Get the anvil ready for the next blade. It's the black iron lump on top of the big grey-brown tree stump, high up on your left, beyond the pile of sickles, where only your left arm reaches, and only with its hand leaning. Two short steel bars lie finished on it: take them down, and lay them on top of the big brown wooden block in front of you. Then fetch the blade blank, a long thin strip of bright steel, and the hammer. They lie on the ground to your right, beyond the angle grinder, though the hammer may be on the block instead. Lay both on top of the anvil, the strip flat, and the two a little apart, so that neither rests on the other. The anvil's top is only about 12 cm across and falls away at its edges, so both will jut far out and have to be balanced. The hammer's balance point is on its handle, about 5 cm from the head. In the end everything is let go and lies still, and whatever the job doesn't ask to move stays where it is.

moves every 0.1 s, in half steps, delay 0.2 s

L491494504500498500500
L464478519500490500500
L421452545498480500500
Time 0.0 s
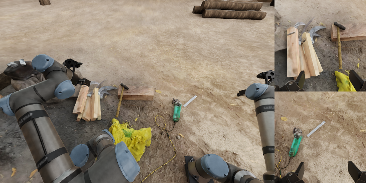C549 R675640363502589545600501495087 L410638380506588546600498491088

L365426571499468502500
L309402600497454503500
L334418585499462502500
L292412600499452502500
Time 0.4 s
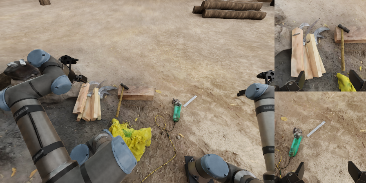C549 R675640363502589545600501495087 L399632385502589546600498500088

L250410613499444502500
L290430592499454502500
L244430604501444504500
L307452576500458502500
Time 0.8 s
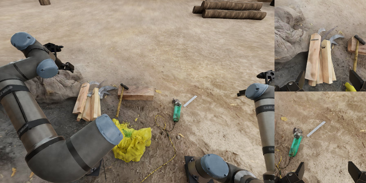C549 R675640363502589545600501495087 L373621398492589545598499520088

L260454585503450503500
L216462592503442503500
L263472574503452503500
L230484576505444505500
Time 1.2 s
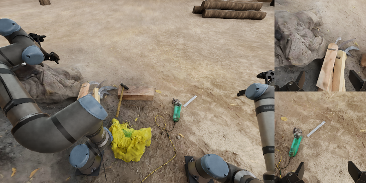C549 R675640363502589545600501495087 L347615408482589542592500539088

L303494552503460503500
L276504552505454505500
L262514548505452505500
L255522543507450504500
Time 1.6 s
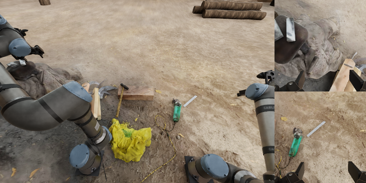C549 R675640363502589545600501495087 L318613417472588539582500557088

L272526535507454504500
L320524523505464503500
L380518514503476503500
L429512505502486501500
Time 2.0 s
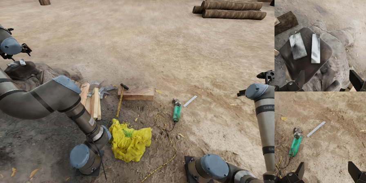C549 R675640363502589545600501495087 L290615422463586535569500572088

L462506503500492502500
L482504501
L490502501
L494502500
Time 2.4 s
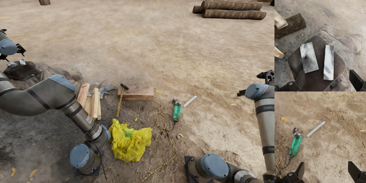C549 R675640363502589545600501495087 L282616423461586533565500576088

hold
hold
hold
L487504499500494498463
L477508498500490498463
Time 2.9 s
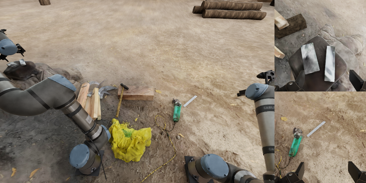C549 R675640363502589545600501495087 L281617423460586533565500576088

L466510496499486496463
L460514496499482496490
L458516496497480497472
L456516497497480497486
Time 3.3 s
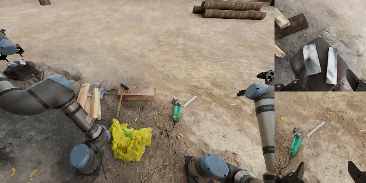C549 R675640363502589545600501495087 L278617422460586531561500579065

L455516495497480497500
L455516495497480497500
L455518495497482497500
L455520495497482497500
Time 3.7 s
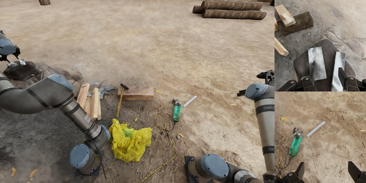C549 R675640363502589545600501495087 L273619422459587527554500584051

L458524496497482497500
L460528496499480496500
L470532497499486496500
L481536497500490498500
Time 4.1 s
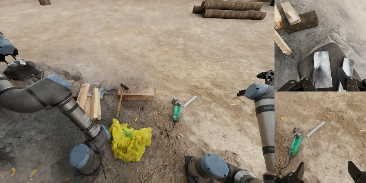C549 R675640363502589545600501495087 L268622422458588523548500588051

L489534499500494498500
L494532500
L498526499
L500518498
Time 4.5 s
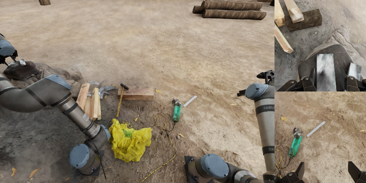C549 R675640363502589545600501495087 L266626421458588521544500590051

L501508498500500500460
L501502498500500500460
L501498498500500500460
L502496500
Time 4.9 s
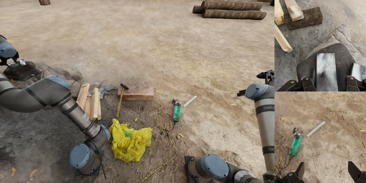C549 R675640363502589545600501495087 L265628421458588521544500590051

L502494500500500500460
L502492500500500500464
L502488500500500500464
L502488500500500500464
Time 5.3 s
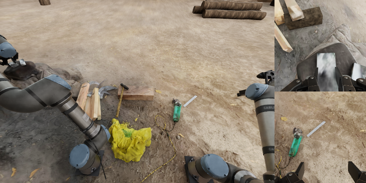C549 R675640363502589545600501495087 L265628421458588521544500590037

L500480500
L500472500
L500464502
L502458501
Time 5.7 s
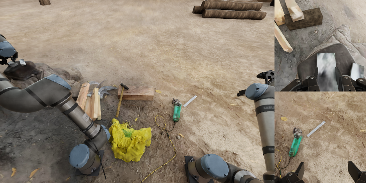C549 R675640363502589545600501495087 L265626421458588521544500590037

L508458506
L513458509500500502490
L518460516501500504490
L521464519
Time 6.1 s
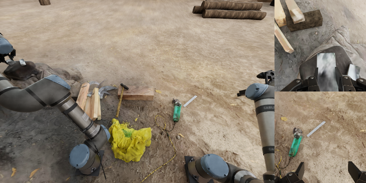C549 R675640363502589545600501495087 L266621421458588521544500590037

L524466523503500505490
L527470524503500505490
L529470526503500505490
L530468528503500505490
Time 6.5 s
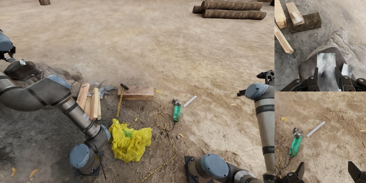C549 R675640363502589545600501495087 L268617424456587521544500590037

L532464527504500507490
L532464527504500507490
L531468525501500506490
L528470522501500506490
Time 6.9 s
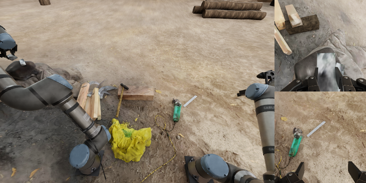C549 R675640363502589545600501495087 L271614427455586522543500590037

L520476515
L515486511
L510492506
L505496505
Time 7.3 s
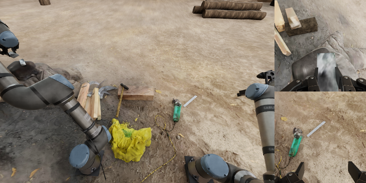C549 R675640363502589545600501495087 L274611429453585523543500590037

L505498503
L502498501
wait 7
L514512521500506500490
L545542573500520498490
L602592650498540499490
L681650735497564497490
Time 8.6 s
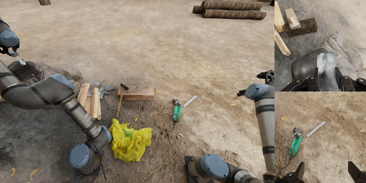C549 R675640363502589545600501495087 L275611431453585523545500590037

L663636706497558497490
L630604657497544497490
L694642690497560497490
L656612646498546499490
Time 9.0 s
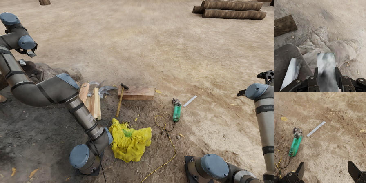C549 R675640363502589545600501495087 L293626454460586532563501577037

L771678708495572497490
L725646664498558499490
L677614622498546499490
L779664650498566499490
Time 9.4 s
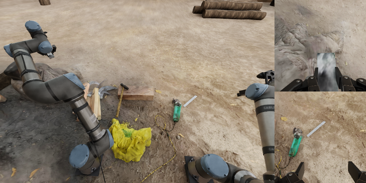C549 R675640363502589545600501495087 L316642475469587539580501561037

L724632613498554499490
L685606589498544499490
L805664605498568499490
L747634578498554499490
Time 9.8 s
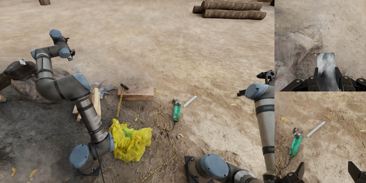C549 R675640363502589545600501495087 L343658491479587544591501541037

L705610560500544498490
L824664557500568498490
L762632539500554500490
L713608529500544500490
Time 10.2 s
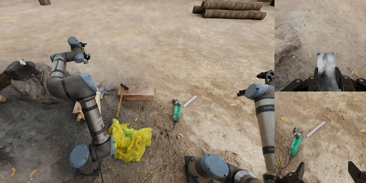C549 R675640363502589545600501495087 L371673500490588547598501520037

L825658507500566500490
L760626499500552500490
L711602494500542498490
L807646460500562498490
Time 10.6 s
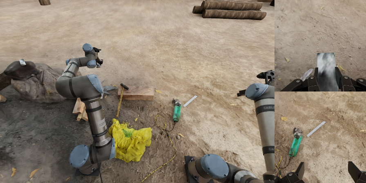C549 R675640363502589545600501495087 L405690504501588548600501496037

L744616461500550498490
L697592465500540500490
L776628426502558500490
L715600436502546500490
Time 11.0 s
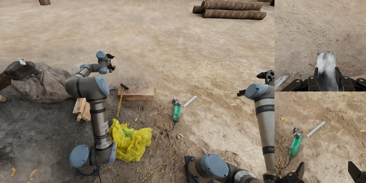C549 R675640363502589545600501495087 L436704501512588546597500475037

L796636390501564498490
L730606407501550498490
L671580426501538498490
L693590400501544498490
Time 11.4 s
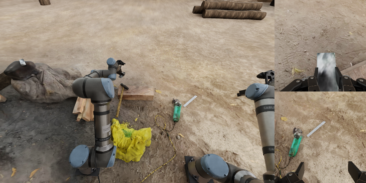C549 R675640363502589545600501495087 L466718492522587543589500454037

L698592384501546498490
L665578401502538500490
L639564411502532500490
L588542441502520500490
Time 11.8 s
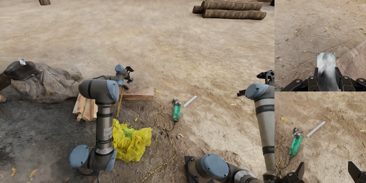C549 R675640363502589545600501495087 L488728480530587539579500439037

L552526462500512500490
L528514479500506500490
L512508489
L505504495
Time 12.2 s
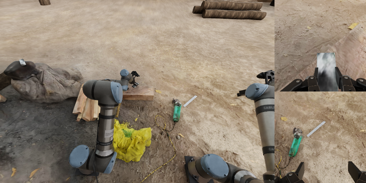C549 R675640363502589545600501495087 L498733473533587537574500433037

L501502498
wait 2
L496512499
L492522500500502500490
L492532500
L490540501
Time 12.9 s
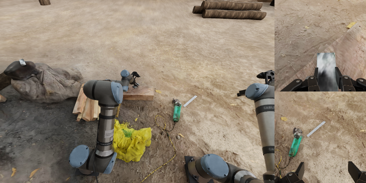C549 R675640363502589545600501495087 L499734473533587537574500433037

L490542502
L494544501
L494538501
L496534501
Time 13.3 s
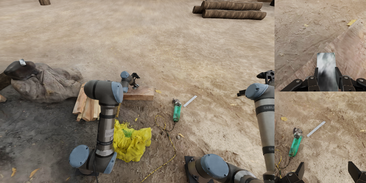C549 R675640363502589545600501495087 L498739473534587536573500432037

L496526501
L496518501
L496512501500500500514
L497506503500500500510
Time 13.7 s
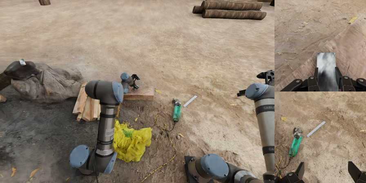C549 R675640363502589545600501495087 L498742472534587536573500432037

L497502503500500500510
L497500503500500500510
L497498503500500500510
L497498503
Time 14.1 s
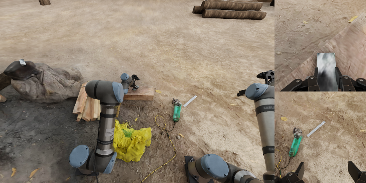C549 R675640363502589545600501495087 L498743472534587536573500432049

L497498503
L498496500
L498486500
L498476500
L498464500
L499454502
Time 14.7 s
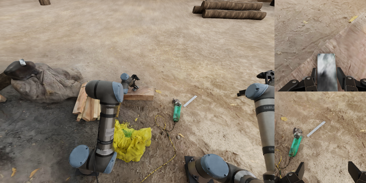C549 R675640363502589545600501495087 L498743472534587536573500432046

L499450502
L499450502
L500452502
L500456502
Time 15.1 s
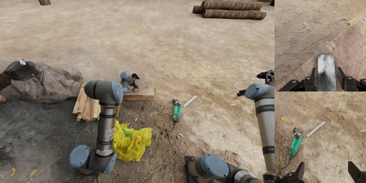C549 R675640363502589545600501495087 L498738472534587536573500432046

L500466502
L500476502
L500484500
L500490500
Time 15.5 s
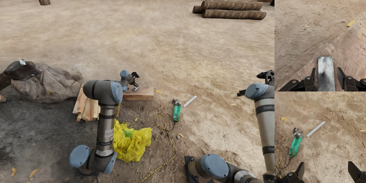C549 R675640363502589545600501495087 L498734473534587536573500432046

L500494500
L500496500
hold
L481490513500496500500
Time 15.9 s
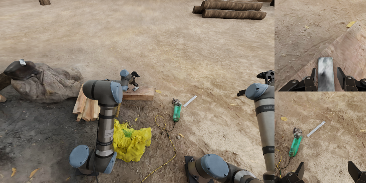C549 R675640363502589545600501495087 L498733473534587536573500432046

L424464544500484500500
L335422589500468500500
L222368632500448500500
L250382614500454500500
L307408584500464500500
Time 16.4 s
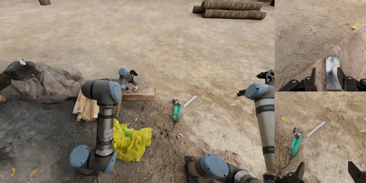C549 R675640363502589545600501495087 L486727479531587539578500438046

L233376586500452500500
L291404563500464500500
L161342571500442500500
L224372551500452500500
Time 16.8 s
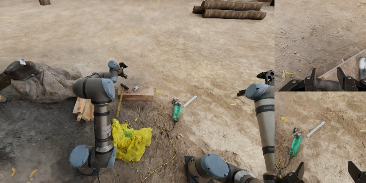C549 R675640363502589545600501495087 L457713491523587544589500453046

L286400533500462500500
L187350517500446500500
L250382507500458500500
L296404502500466500500
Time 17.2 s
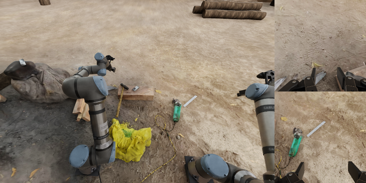C549 R675640363502589545600501495087 L425699497515587547596500471046

L187348470500446502500
L249376470500456502500
L295398471500464502500
L194344424502446500500
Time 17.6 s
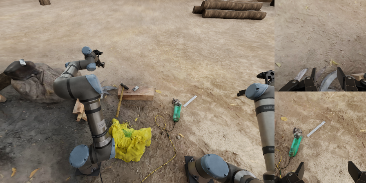C549 R675640363502589545600501495087 L393683497505587549599500490046

L256374434502456500500
L302398443502464500500
L217346386502446500500
L278378403500456500500
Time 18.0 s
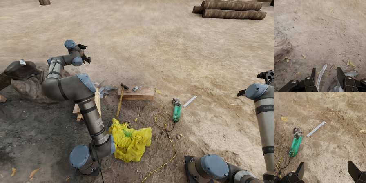C549 R675640363502589545600501495087 L363668490496587550600500509046

L320400417500464500500
L253354356500448502500
L307384382500460502500
L345406401500468502500
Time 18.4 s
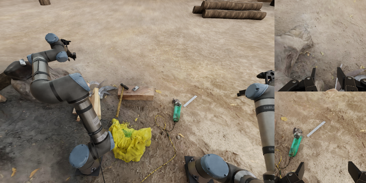C549 R675640363502589545600501495087 L338654479487587548597500526046

L297368341502454501500
L344396370502464500500
L294356306502448500500
L343388344502458500500
